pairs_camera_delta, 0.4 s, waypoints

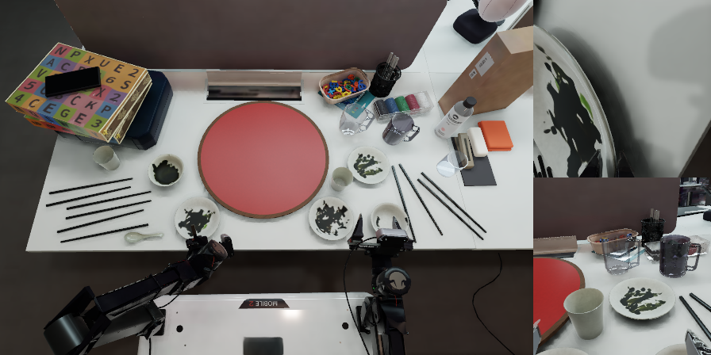R 300 114 889, 6 -89 45, 99 9 5, 88. L -205 189 1006, -14 -31 94, 13 93 33, 8. Camera 1024, 1 -39 -92

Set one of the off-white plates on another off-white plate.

L: position x=+0 y=-3 z=-7 rotation rx=+3.1 ry=-0.3 rz=+0.1 grip=-8
